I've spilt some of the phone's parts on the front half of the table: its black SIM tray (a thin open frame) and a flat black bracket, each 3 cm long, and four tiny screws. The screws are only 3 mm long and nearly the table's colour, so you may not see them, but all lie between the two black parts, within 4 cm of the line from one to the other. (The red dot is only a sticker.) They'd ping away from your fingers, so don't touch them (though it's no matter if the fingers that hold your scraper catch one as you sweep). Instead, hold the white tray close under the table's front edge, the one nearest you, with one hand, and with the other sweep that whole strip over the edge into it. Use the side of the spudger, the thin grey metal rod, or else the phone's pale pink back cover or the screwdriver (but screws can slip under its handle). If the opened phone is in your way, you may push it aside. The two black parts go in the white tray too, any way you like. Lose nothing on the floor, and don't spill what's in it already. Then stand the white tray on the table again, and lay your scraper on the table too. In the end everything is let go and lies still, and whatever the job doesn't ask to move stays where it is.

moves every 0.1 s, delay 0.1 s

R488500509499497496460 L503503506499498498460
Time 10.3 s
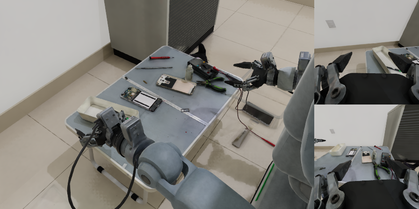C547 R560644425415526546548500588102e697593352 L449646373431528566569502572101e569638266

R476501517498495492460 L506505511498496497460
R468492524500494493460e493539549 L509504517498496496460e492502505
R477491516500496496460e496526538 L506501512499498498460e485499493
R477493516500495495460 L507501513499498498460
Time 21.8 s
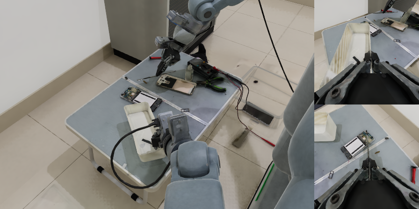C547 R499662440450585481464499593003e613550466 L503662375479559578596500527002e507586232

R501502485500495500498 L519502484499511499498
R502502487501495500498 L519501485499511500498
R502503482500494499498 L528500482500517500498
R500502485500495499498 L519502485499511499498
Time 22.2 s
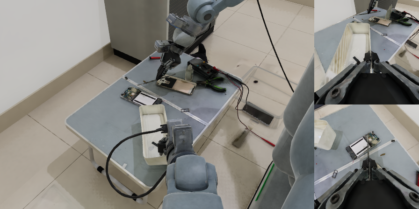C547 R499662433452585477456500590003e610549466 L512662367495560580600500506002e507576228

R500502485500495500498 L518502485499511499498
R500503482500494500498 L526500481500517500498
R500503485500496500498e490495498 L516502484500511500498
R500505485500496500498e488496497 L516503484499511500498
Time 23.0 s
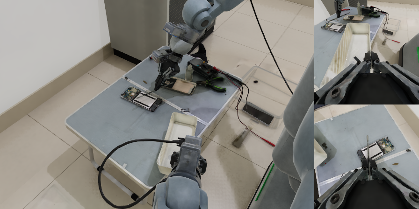C547 R497663421455584471445499584004e602547464 L528663355524560576595500470002e507563225

R499505486500496499498 L516501486500511500498
R497504487500496500498 L516502485499511499498
R496505484501495500498 L525501481500516500498
R497504486500496500498 L516500487500511500498
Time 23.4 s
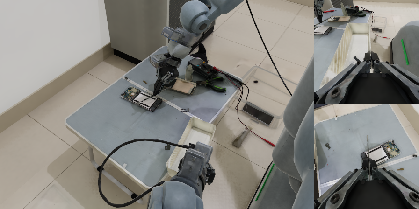C547 R496665413457585468439499579004e598548463 L538664347540560569586500450002e507562225

R497504487500496500498 L515507487500510500498
R497506485500495500498 L521513483500515500498
R498505486500496500498 L516511488500510499498
R498504489500496500498 L505519496500503499498
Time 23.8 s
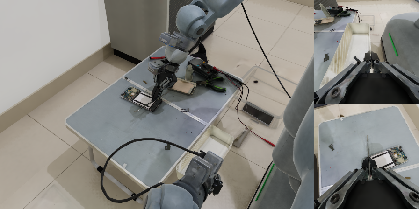C547 R495666408459584465435500576004e594549462 L543667342550560563578500438002e507564226

R497504487501496500498 L502530499
R496505486501496499498 L503533499
R497505485500496499498 L501534499
R496505486500495500498 L500535499
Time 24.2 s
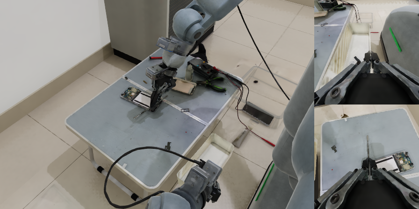C547 R493667403461585464431499572004e589549460 L544679342550560562578500437002e508573227

R497505487500496500498 L500533499e508530503
R497505486500496500498 L494523505e507526503
R497505485500495500498 L487513511
R497504486500496500498 L484507512
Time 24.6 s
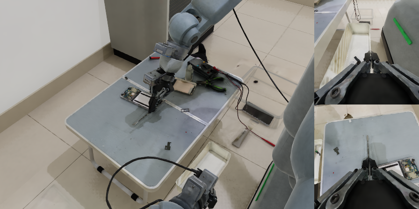C547 R492668397464585461426500567004e586550459 L542688343551560562578499437002e509582229

R497503493e496507499 L490504507
R498503495501498500498e498507499 L492501506
R499503494 L493500507
R499503494500498500498 L491499508
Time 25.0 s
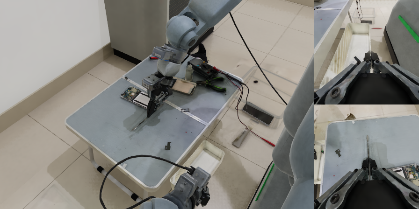C547 R491669394465585460424499565004e583552458 L539689346551560562578499437002e509586230

R499503494 L493499507
R498503495500498500498 L493500506
R498503495 L494499507
R498503495500498500498 L493499507
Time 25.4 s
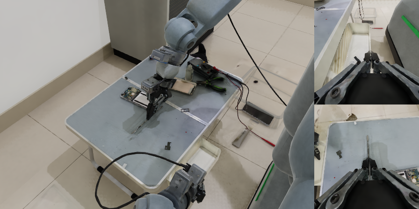C547 R490669391466585459423499563004e582553457 L536690348551560562578499437002e509587231

R500503497 L495499505
L498500502
L500500501
hold
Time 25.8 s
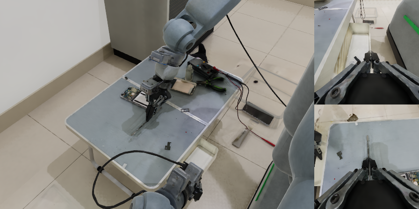C547 R490670390466585459422499562004e581554456 L535689349550560562578500437002e508588232

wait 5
R502508499 L499499499
R505517497 L497499497
R508518495 L496499496
R509514494 L496499495
R515506488 L498499497
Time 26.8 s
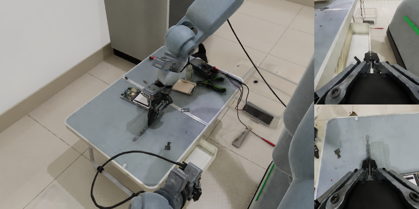C547 R492675389466585459422499563004e581556456 L534689348550560562578499437002e508587232

R523502482 L499499498
R528502478
R528502478e512507506
R529502478e512508506
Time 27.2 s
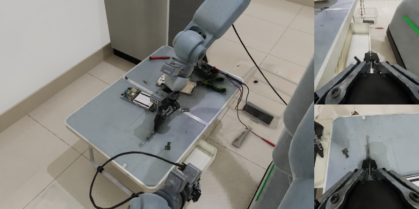C547 R499675383465584460422498563004e583557458 L534689348550560562578499437002e508587231

R530502478
R530502477
R530502478
R530502478
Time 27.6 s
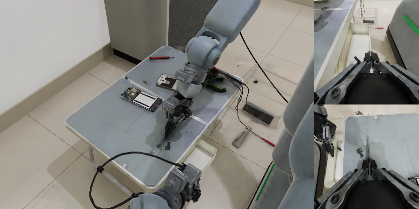C547 R509675375465584459422497563004e587559459 L533689348550560562578499437002e508587231

R530502478
R530502478
R531502478
R531502479
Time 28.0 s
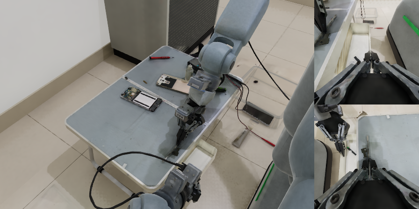C547 R519675367465584459422497563004e588561460 L534689348550560562578499437002e508587231

R531502479e498502499
R519489488e498489500
R508476496
R492479516 L503500505
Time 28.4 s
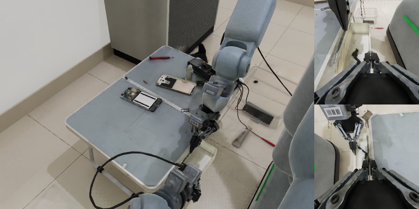C547 R525672363467585459422500562004e590559460 L534689348550560562578499437002e508587231

R488490529 L507500509
R486498539 L510500513
R490500528e506485502 L507500509
R489500527e505487501 L507500508
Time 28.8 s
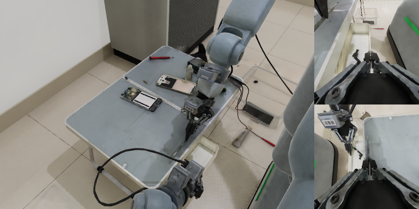C547 R521669373466584458422499562004e594553462 L536689351551560562578499437002e509589232

R490500531 L508501510
R486499540 L510500513
R490499528 L507500508
R490499527 L507500508
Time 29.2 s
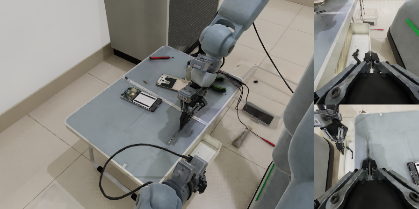C547 R517669384466585459422499562004e597550463 L539689354551560562578499437002e509592234

R489499531 L508501510
R485500541 L511500513
R489500528 L507500508
R490500527e508502502 L507500508
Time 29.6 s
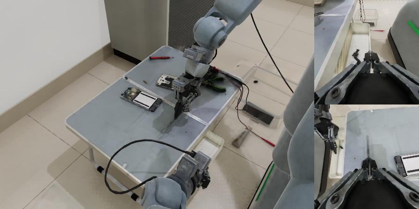C547 R513669395466585459422499562004e599548463 L542689358551560562578499437002e509595235

R490499531e509503503 L508501510
R485499539 L511500513
R489499526 L507499508
R491509521 L508500511
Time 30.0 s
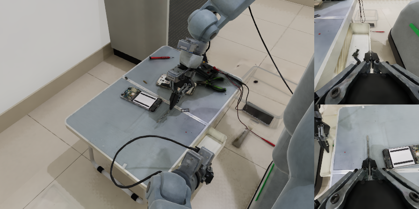C547 R510669407466585459422499562004e600549464 L545689362551560562578499437002e510598237

R493519521 L512501515
R499520514 L516499519
R506515502 L516499518
R513507489 L509500512
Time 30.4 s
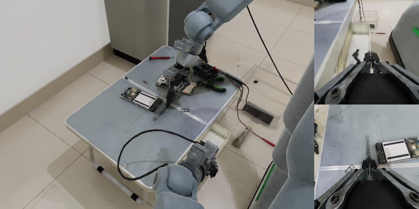C547 R509675411466585459422499562004e600552464 L550689368550560562578499438002e510602239

R520503483 L504500505
R526502481e518506505
R527502481e519507505
R526502479
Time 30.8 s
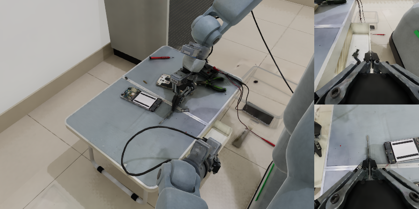C547 R515675406465584460422498563004e604553465 L551689369551560562578499437002e510604241

R526502478
R527502479
R527502480
R527502480
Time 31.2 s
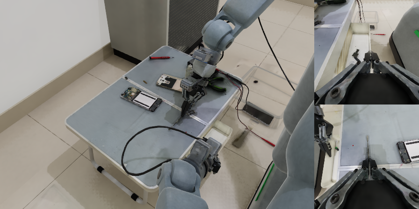C547 R523675399465584459422498563004e610554466 L551689369551560562578499437002e510604241

R527502480e515508502
R527502480e516509502
R526502479
R527502478
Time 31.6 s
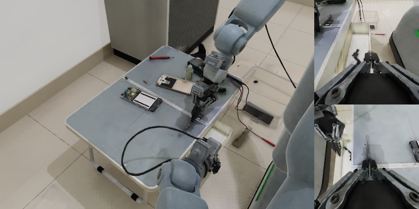C547 R532675392465584459422498563004e615556467 L551689369550560562578499437002e510604241

R527502480
R528502480
R526502481
R519502486
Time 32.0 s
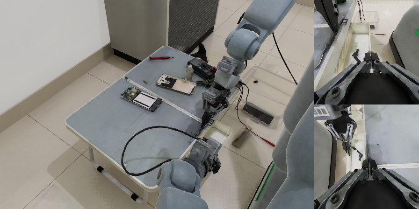C547 R540675385465584459422498563004e618557467 L551689369550560562578499437002e510604241

R509495495
R500487501
R496484503
R496486502
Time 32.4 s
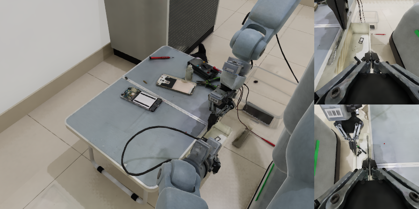C547 R542673385467585459422499562004e620556467 L551689369550560562578499437002e510604241

R497489501
R497490501
R498490501
R497490501
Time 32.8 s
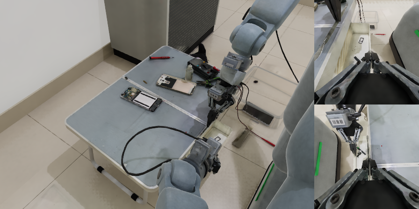C547 R541669385466585459422499562004e621554467 L551689369550560562578499437002e510604241

R498491501
R498493500
R499496500e497494500
R499498499e496495500
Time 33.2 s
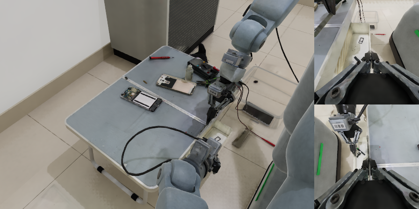C547 R541667386466585459422499562004e622553467 L551689369550560562578499437002e510604241

hold
hold
hold
R488499508 L508500493
R476500517 L516500487
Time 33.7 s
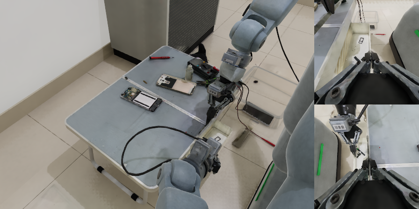C547 R540667385467585458421500562004e620551467 L551689369550560563578500438002e511603240

R474500520 L518499486
R473500520 L519496487
R471500521 L519495486
R473500519 L519496487
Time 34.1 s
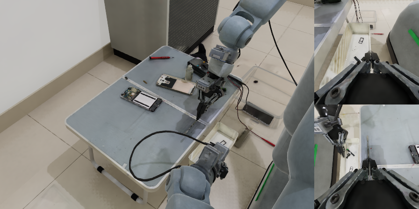C547 R530667392467585458421500562004e616551467 L557689363550560562578500438002e512600237

R474501519 L511482493
R474501518 L503468497
R474500520 L500465500
R475501519e490506499 L499464501
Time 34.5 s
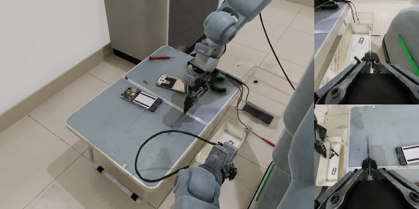C547 R521667399467585458421499562004e610550466 L560680361550560562578499438002e511595234

R473501519e489508499 L499462501
R474501518 L499464501
R477504517 L490471509
R480508515 L479477516
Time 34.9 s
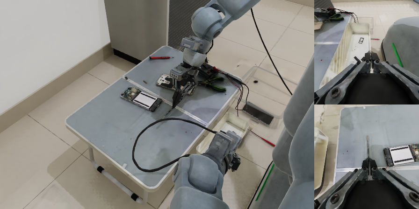C547 R511668406466585458422499562004e606552465 L558668361551560562578498437002e509590232

R484508512 L476483518
R491510507 L474492518
R497512503 L471498520
R500513501 L466500523e498521515
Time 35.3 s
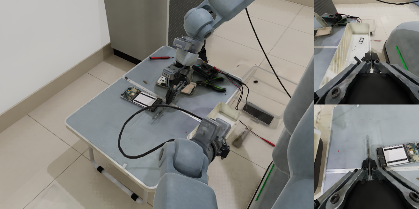C547 R507672408466584458422499562004e602554465 L549664369551560562577499437002e507592236

R500511501 L466501523e498521516
R500508501e500509500 L469501521
R500506501e501508500 L473501517
R499504500 L478500514
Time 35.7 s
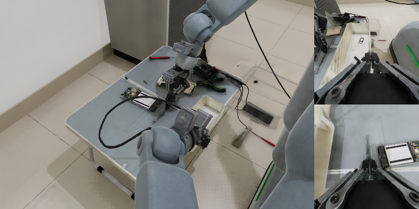C547 R508675408466585459422499562004e601556464 L538664376551560562578499437002e505599242

R499502501 L487499508
L491504506
L493507505
L493508504
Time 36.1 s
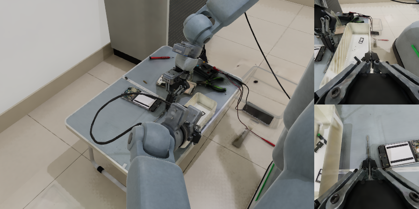C547 R508675408466585459422499562004e601557464 L534666380550560562578500437002e504601245

L495507503
L496506503
L496505503
L498506501
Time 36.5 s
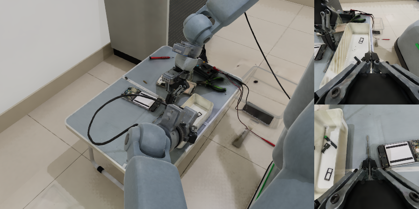C547 R507675409466585459422499562004e601557464 L532668381550560562578500437002e504603247

L499507500
L501506499
L501503499
hold
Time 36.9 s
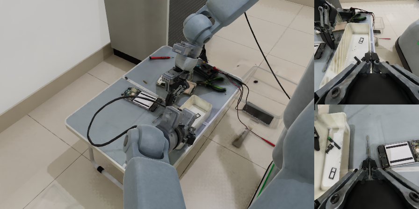C547 R507675409466585459422499562004e601557464 L531670381550560562578500437002e504603247

hold
hold
R500500500500500500520 L500500500500500500523
R500500500500500500520 L500500500500500500523
R500500500500500500516 L500500500500500500518
